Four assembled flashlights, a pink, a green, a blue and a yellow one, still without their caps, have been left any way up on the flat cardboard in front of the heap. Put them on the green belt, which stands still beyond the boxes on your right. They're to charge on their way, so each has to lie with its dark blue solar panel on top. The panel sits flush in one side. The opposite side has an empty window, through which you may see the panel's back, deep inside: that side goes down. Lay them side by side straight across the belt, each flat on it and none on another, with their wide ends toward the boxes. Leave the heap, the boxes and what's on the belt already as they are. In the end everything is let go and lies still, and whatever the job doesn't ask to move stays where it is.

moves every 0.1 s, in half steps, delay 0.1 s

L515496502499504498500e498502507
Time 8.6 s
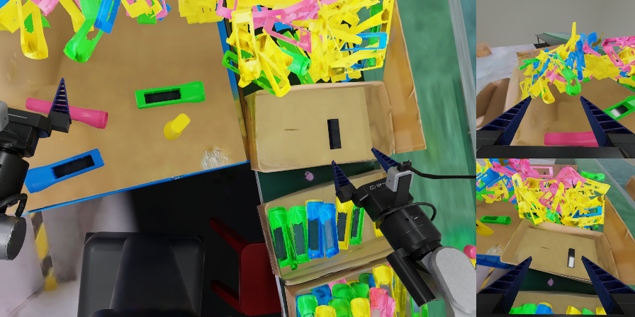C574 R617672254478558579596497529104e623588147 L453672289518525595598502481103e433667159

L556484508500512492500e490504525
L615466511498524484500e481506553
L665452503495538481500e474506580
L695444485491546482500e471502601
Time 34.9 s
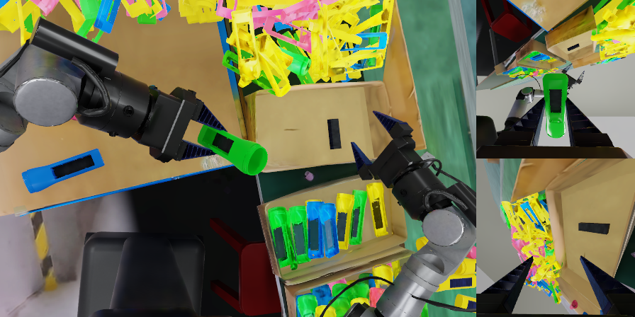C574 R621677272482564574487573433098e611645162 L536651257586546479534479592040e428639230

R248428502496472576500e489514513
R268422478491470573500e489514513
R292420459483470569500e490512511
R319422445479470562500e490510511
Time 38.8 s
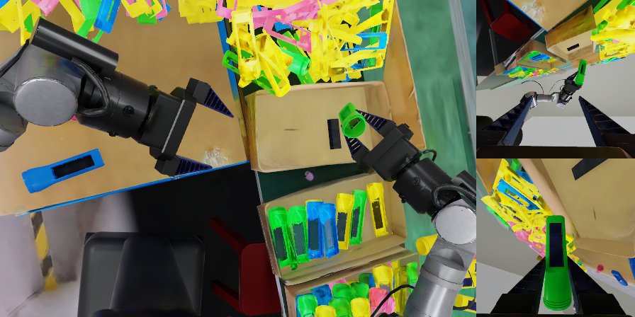C574 R615666273471564571453555431043e620632162 L536651257586546479534479592097e428639231

R771462462492534434490e528434495
R773436451493536436490e526430497
R659452461494522462490e514458498
R564478483498508484490e506482498
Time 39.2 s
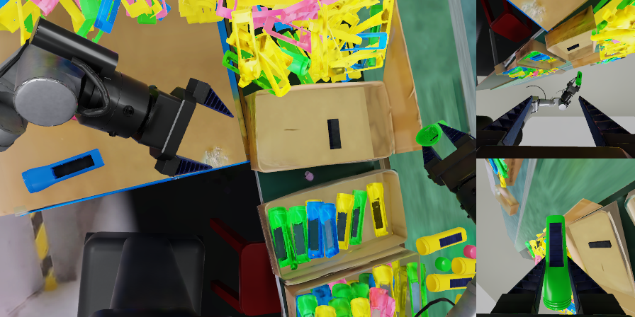C574 R662659266514571569463569437043e624621161 L536651257586546479534479592097e428639231

R515492496
R504496499
R502496501
R502496501
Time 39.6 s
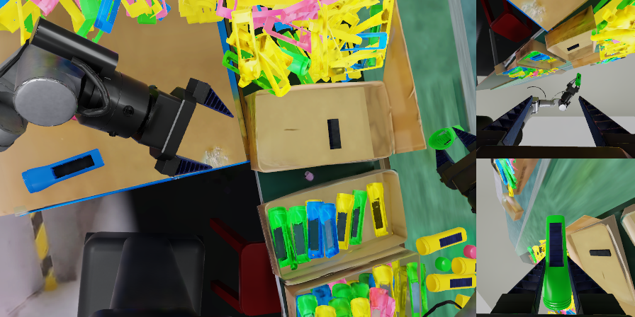C574 R667657265518571568465570437043e625619160 L536651257586546479534479592097e428639231

R502496501
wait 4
R514516490495500495490e500498500
R548564462480498479490e501494498
R588622418459494461490e503490495
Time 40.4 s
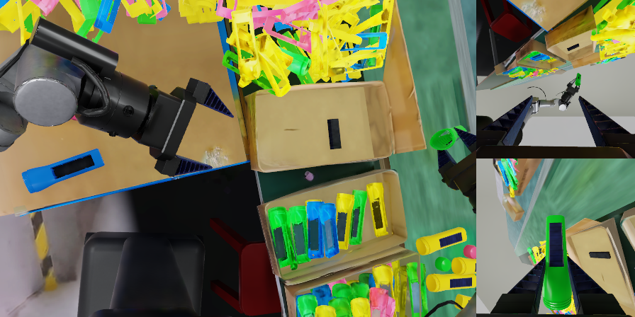C574 R670659264521572567468569435043e625619160 L536651257586546479534479592097e428639231

R616656369438490448490e503488495
R634654329426482439490e502486493
R632630305420474441490e502486491
R619592304422472449490e502488491
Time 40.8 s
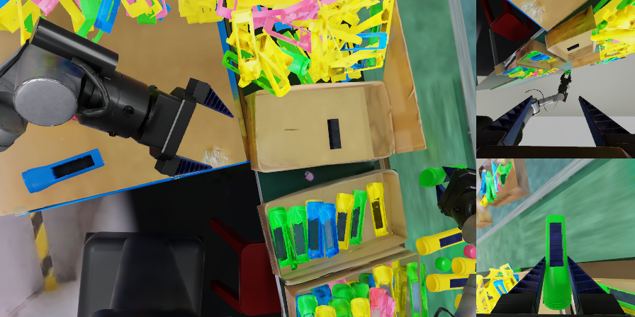C574 R694687236546581536501541409043e625616159 L536651257586546479534479592097e428639231

R592554334434474462490e502490493
R556526394459482478490e501492496
R523510454483494492490e499496498
R506502490
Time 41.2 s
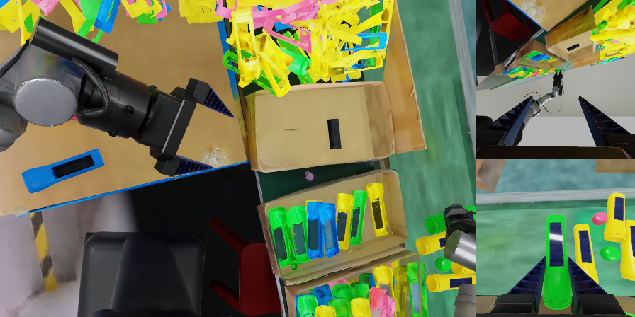C574 R711697209562577514521501402043e625614158 L536651257586546479534479592097e428639231

hold
hold
R499502496
R499502496
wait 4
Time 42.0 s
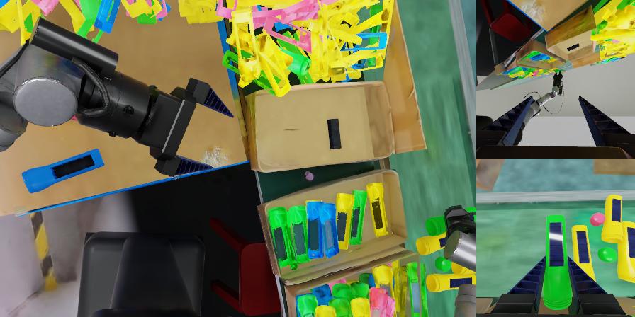C574 R711697208562577513521500402043e625614158 L536651257586546479534479592097e428639231

R500514500
R500524500
R498532501
R499532502
R499532502
